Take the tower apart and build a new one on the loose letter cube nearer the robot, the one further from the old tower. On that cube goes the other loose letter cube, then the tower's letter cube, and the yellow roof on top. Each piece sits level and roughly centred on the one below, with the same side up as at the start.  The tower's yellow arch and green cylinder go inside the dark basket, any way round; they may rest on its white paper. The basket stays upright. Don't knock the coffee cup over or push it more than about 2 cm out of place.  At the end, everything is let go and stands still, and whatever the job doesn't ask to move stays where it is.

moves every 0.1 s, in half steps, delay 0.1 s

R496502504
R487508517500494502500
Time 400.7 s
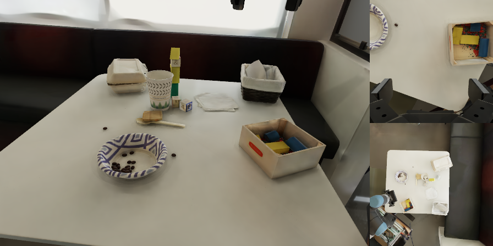C531 R528511343499600501596501527085

R473520538500486506500
R457532562499478510500
R441548589499468516500
R429566614502460520500
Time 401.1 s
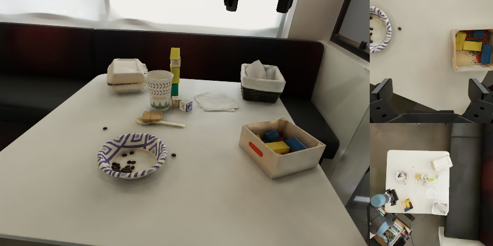C531 R525513347496600502595503532085

R421582635504452524500
R416596653506446528500
R415610666510440529500
R420622673515436531500
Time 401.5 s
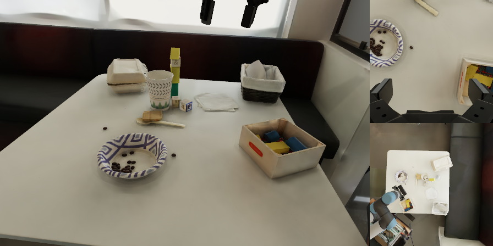C531 R516521363486599502586511549085

R429632679519434531500
R438640676523432532500
R450644671527432532500
R463644662531432530500
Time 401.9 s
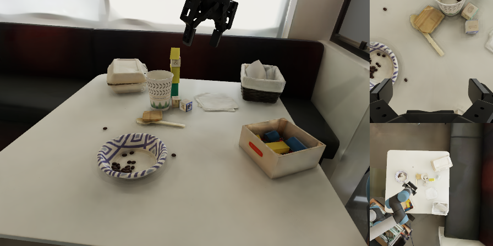C531 R506535385473596503568517572085

R474642649532436527500
R485636634534440525500
R494628617534444523500
R500616598532450519500
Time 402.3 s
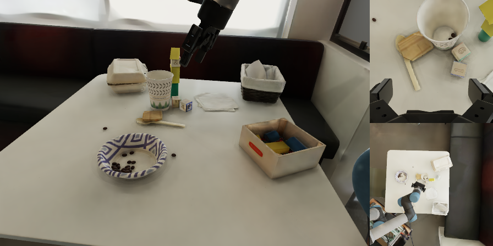C531 R502552404460591507543512589085

R503600580528458518500
R505582560523466514500
R505562540517476509500
R506542524510486505500
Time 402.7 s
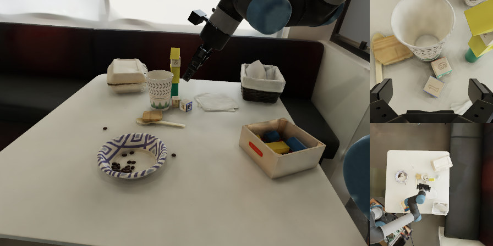C531 R502563415451587510525503597085

R505528512506492503500
R504518504
R502512500
R502508496
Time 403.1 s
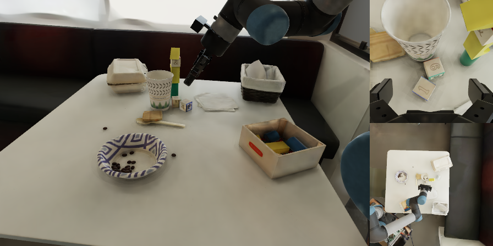C531 R502567417449585511521499598085

R502508496
R502506496
R502506496
R502504498
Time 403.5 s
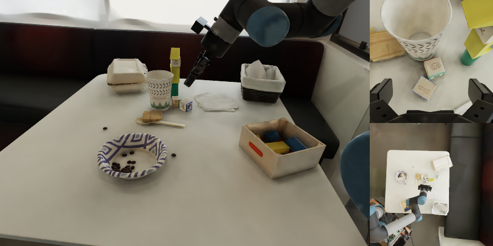C531 R502567417449585511520499598085

hold
hold
hold
hold
R496504502500500498471
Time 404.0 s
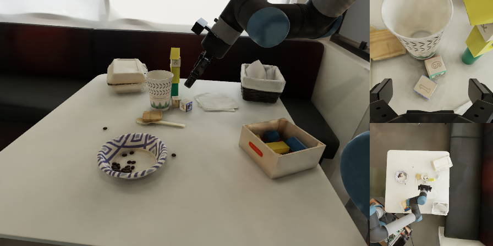C531 R503568417449585511520500598085

R492512505500500498471
R489518507500500498471
R487522507
R485524509500498498483
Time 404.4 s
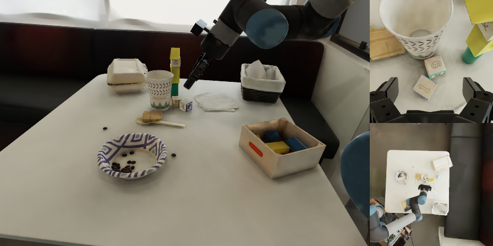C531 R502569417450586511521500598065

R483526509
R485524509
R483524507
R483524507
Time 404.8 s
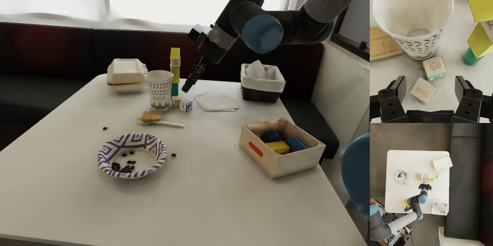C531 R501572418450586510520500598056

R483526507500500498500
R483526507
R483526507
R483526507
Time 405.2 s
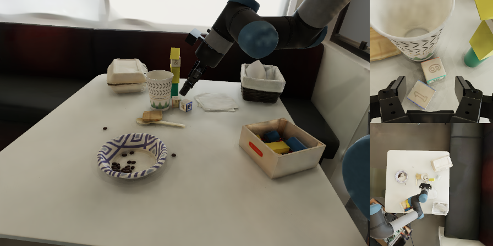C531 R499576418450586510520500598056

R483526507
R484520505
R486518505
R486516503
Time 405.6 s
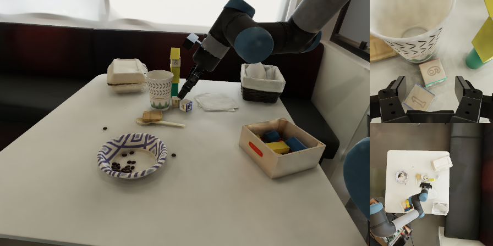C531 R498579419451586510520501598056

R486516503
R486516503
R486514503
R488514503
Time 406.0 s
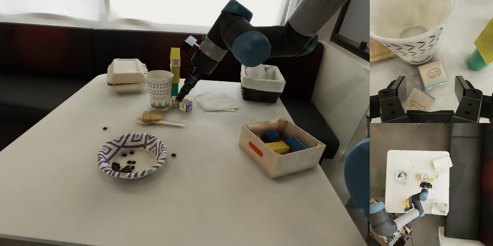C531 R496581419451586510520501598056

R488512503
R488510503
R490510503
R490508503
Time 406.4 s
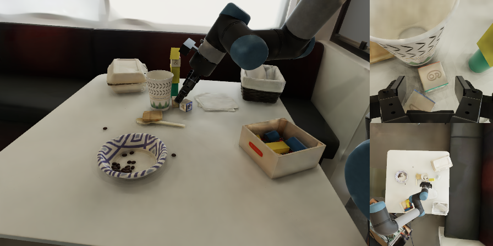C531 R495583420451586510520501598056

R492506503
R492506503
R492506503
R492506503
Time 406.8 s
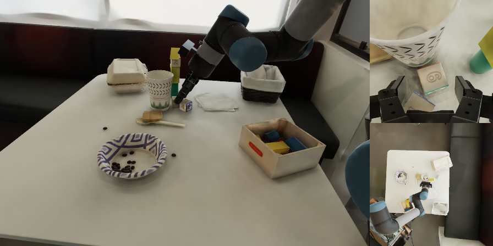C531 R495584420451586510520501598056

R492506503
R492504503
R492504503
R492504503
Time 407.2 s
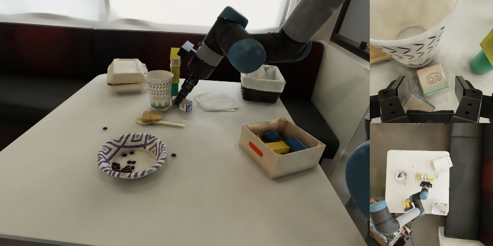C531 R494585420451586510520501598056

R492506503
R492506503
R492506503
R492504503
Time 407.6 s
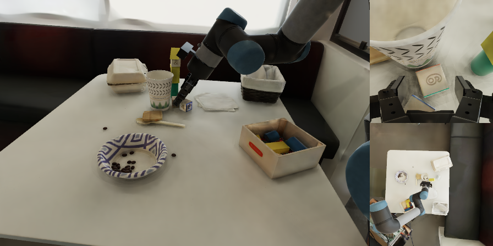C531 R494586420451586510520501598056

R494502500
R494500500
R494498500
R496498500
hold
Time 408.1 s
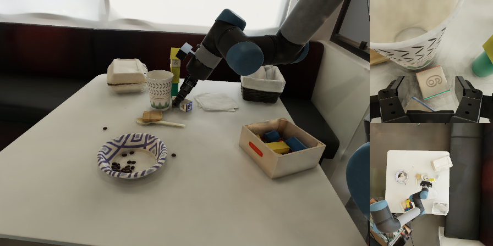C531 R493586420451586510520500598056

hold
hold
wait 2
R500500502500500498460
R498500502500500498460
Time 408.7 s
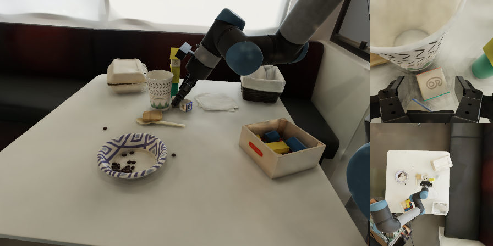C531 R493586420451587510520500598056

R498500500500500498460
R498498500
R498498500500500500460
R500498498500500500467
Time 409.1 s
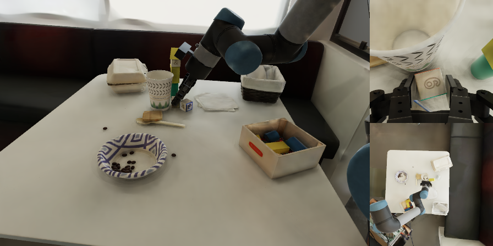C531 R493586420451587510520500598034

R500498498500500500467
R500498498500500500467
R502478504
R505456510
R509436509500506500490
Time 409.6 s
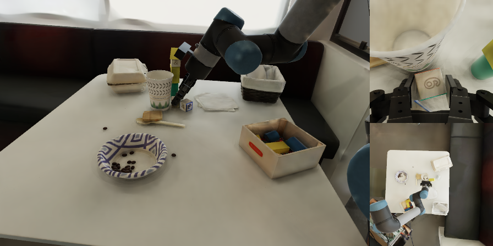C531 R493586420452587510520500598033

R515424509500514500490
R518432504500526500490
R520444498500538500490
R520462494502542500490
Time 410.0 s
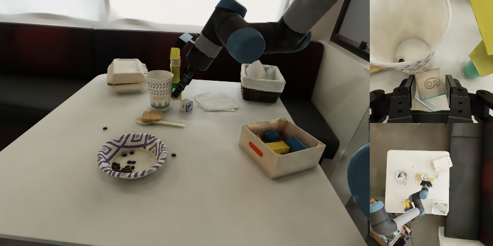C531 R494578421452587512525500597033

R517474491502542502490
R515482491502538502490
R513486491502532502490
R511488491502528502490
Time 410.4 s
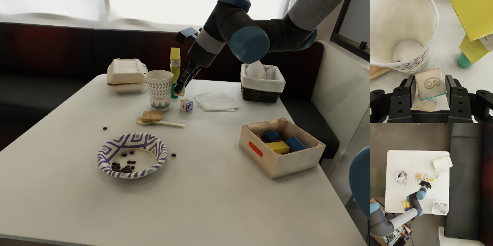C531 R496575420455587519539500592033

R509490491502524500490
R509490491502522500490
R507490491500520500490
R507492491500520500490
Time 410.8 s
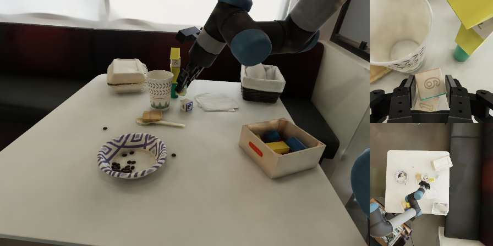C531 R497574419457587525551500586033

R507492493500518500490
R505492494502514502490
R506492496502514502490
R506492496502512502490
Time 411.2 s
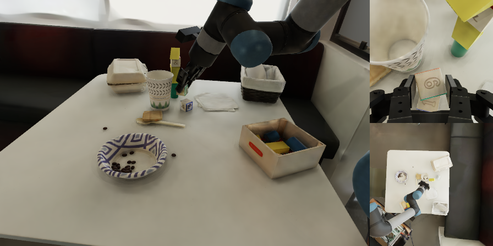C531 R498574418460587528557500582033

R506492496502512500490
R505492494502514500490
R505494494500514500490
R505494494500514500490
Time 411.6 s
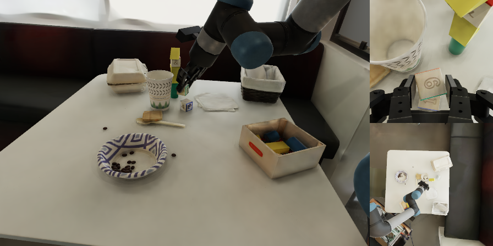C531 R498573418461587530561500579033

R505494494500514500490
R505492494502514500490
R506492496502512500490
R504494498502508502490
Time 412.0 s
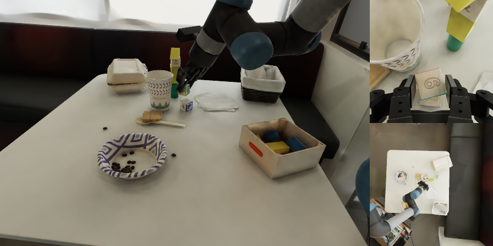C531 R499573417463587532566500575033

R502494498
R502496498
R500496500
R500496500
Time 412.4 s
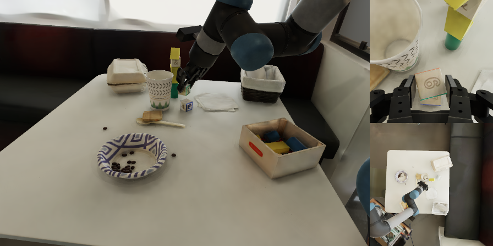C531 R499573417464587534568500574033

hold
hold
hold
hold
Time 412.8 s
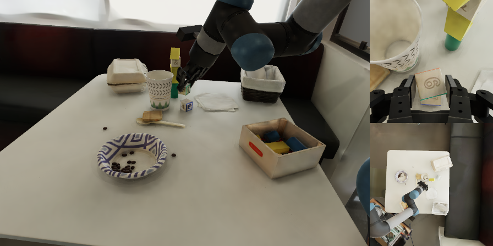C531 R499572417463587534568500573033

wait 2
R502502500500504498490
R504504500500508498490
R504506498500512498490
R504506498500514500490
R504508496500514500490
R504510496500516500490
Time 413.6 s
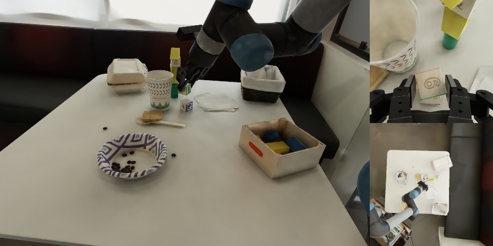C531 R500572417465587536571499570033

R503512494498516500490
R503512494498516500490
R503514494498516500490
R503514494498516500490
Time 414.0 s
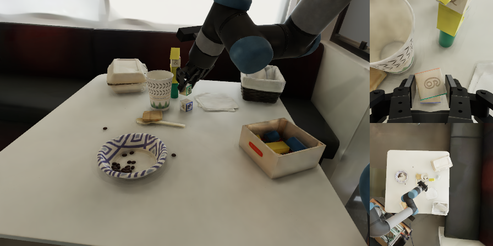C531 R500572416467587538575500566033

R503514494500516500490
R503514494500516500490
R503514494500516498490
R504514496500514498490
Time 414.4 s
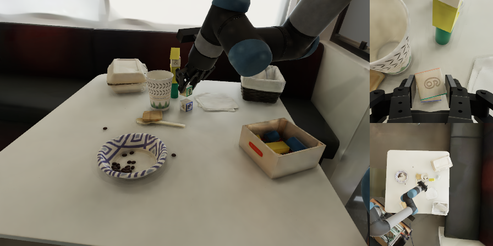C531 R501573416470586540580500560033

R502514496498514498490
R502514496498514500490
R501514494498514500490
R502514496500514500490
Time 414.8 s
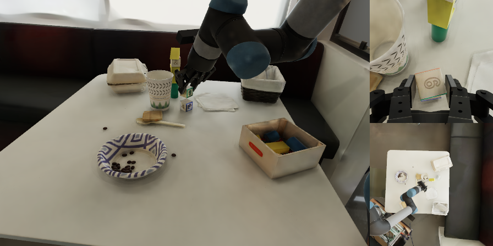C531 R501574416473587542583500555033

R502514496500514500490
R502516496500514500490
R502516496498510500490
R502516496498506498490
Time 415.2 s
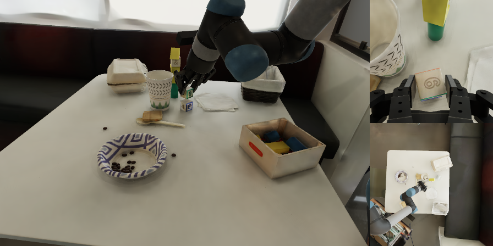C531 R502575416475586544586500550033

R502516496
R502516496
R500516496
R500516496
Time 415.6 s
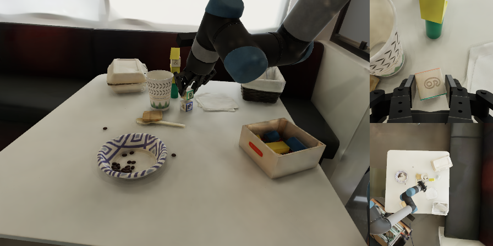C531 R502576415476587544587500548033

R500516496
R500516496
R500514496
R500514496
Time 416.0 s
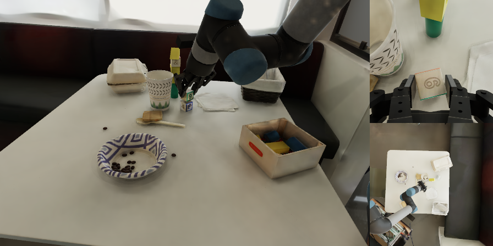C531 R502577415476587544587500548033

R500514496
R500514496
R500514496
R500514496
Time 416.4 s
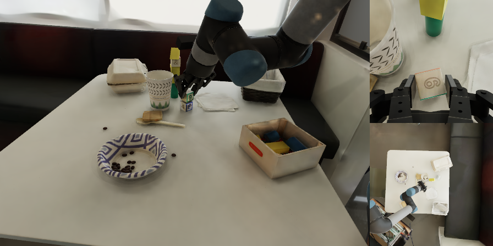C531 R502578415476587544587500548033

R500516496
R500516496
R500516496
R500516496
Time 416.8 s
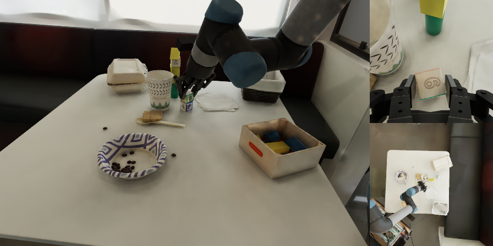C531 R502578415476587544587500548033

R500500500
R500500500500500500490
R500500500500500500470
R500500500500500500472
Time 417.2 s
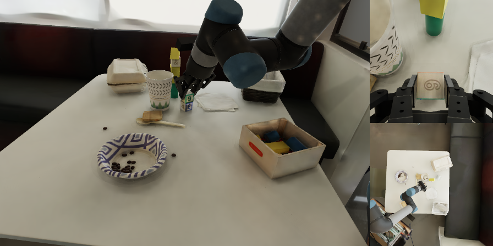C531 R502579415476587544587500548028

R500500500500500500472
R500500500500500500522
R500500500500500500522
R500500500500500500522
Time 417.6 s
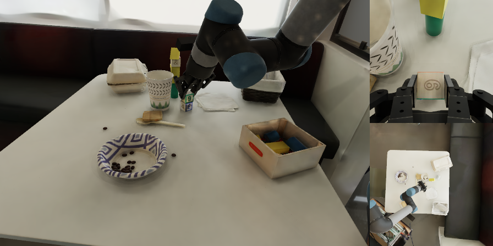C531 R502578415476587544587500548028

R500498500500500500522
R507478489500500500519
R512456477
R521418462
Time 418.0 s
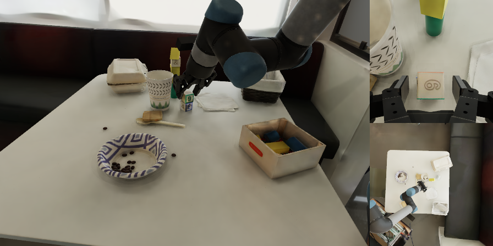C531 R502578415476586544587500548050

R526388452
R516382475490508497500
R502384500477514492500
R485392535467522489500
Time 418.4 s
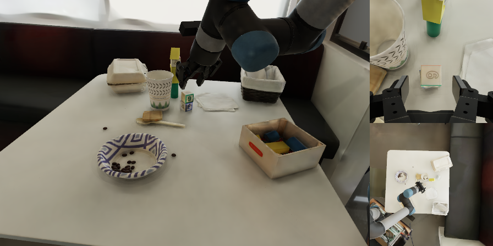C531 R504566411477587543588500548050

R469396563459528485500
R459398582452532484500
R451398592450534482500
R450400596448534482500
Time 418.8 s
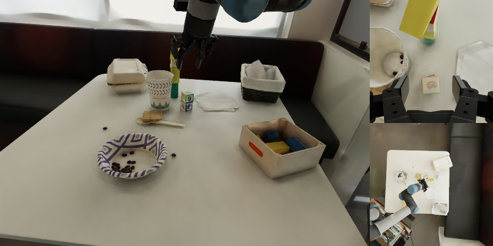C531 R501554418485594531593502538050

R448404599448534482500
R451412590452532484500
R455420584454530484500
R467444559467522489500
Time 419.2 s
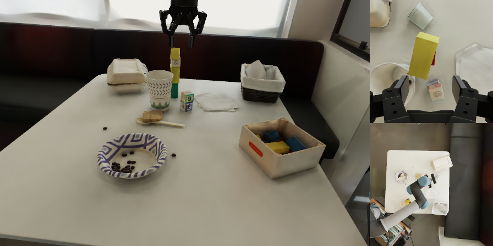C531 R495542430495599512597502524050

R479466538477514492500
R490484521488508495500
R495496510494504499500
R499502506
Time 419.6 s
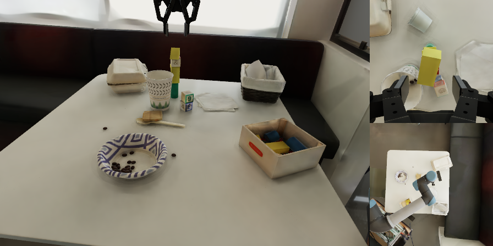C531 R492536435500600501599500517050

R498504504
R500504504
R500504502
hold
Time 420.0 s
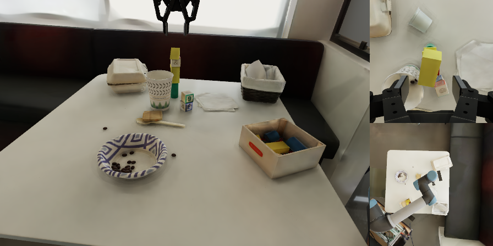C531 R492536436500600500599500516050

hold
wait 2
R500508500500500500508
R500516498500500498508
R500524498500500498508
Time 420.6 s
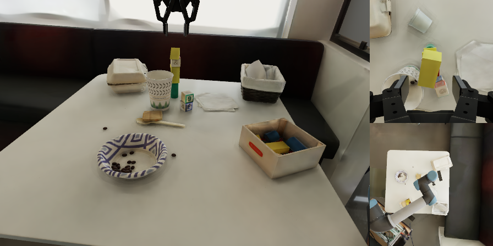C531 R492536436500600500599500516050

R500530498500500498508
R500532498
R498534498
R498530496
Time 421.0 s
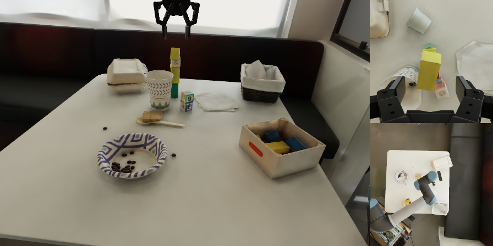C531 R492539436500600500599500516058

R498530496
R498530496
R498532496
R498534496
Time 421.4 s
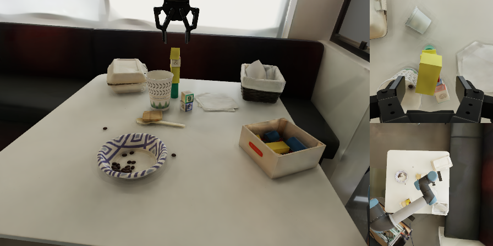C531 R492543436500600500599500516058

R498534496
R498534496
R498530496
R498528496
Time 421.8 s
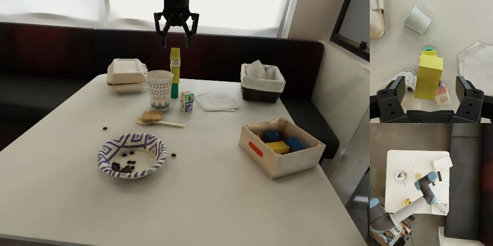C531 R492547436500600500599500516058

R498526496
R498524496
R498524496
R498522496
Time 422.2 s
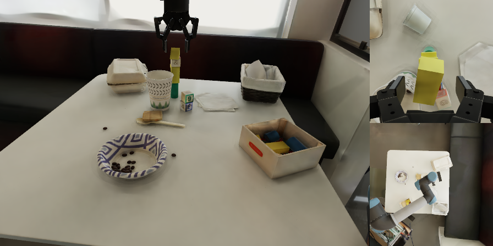C531 R492549436500600500599500516058

R498520496
R498518496
R498516496
R498514496
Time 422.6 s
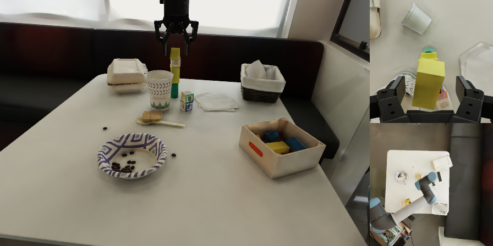C531 R492552436500600500599500516058

R498512496
R498512496
R498512496
R498510496
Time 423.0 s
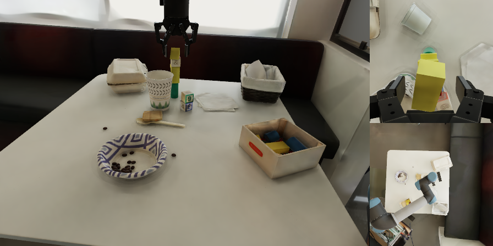C531 R492553436500600500599500516058

R498510496
R498510496
R498510496
R498512496
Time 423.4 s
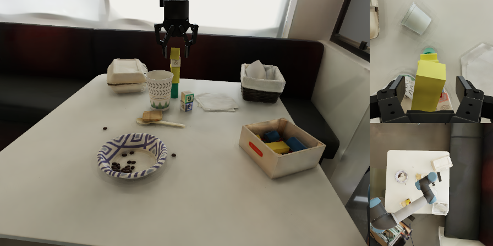C531 R492554436500600500599500516058

R498512496
R498512496
R498510496
R498510496
